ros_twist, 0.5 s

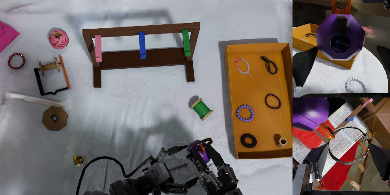R 345 -86 257, 87 48 -8, -31 67 67, 61. L 333 -79 165, 50 -86 -9, -86 -51 9, 88. Camera 146 40 1229, 32 2 -95, 7 -100 0

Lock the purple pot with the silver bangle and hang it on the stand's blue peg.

right_twist: {linear: {x: 0.000, y: -0.001, z: -0.001}, angular: {x: 0.00, y: 0.00, z: 0.00}}
right_gripper: {position: 0.020}
left_twist: {linear: {x: -0.044, y: 0.076, z: 0.007}, angular: {x: 0.00, y: 0.00, z: 0.00}}
left_gripper: {position: 0.089}
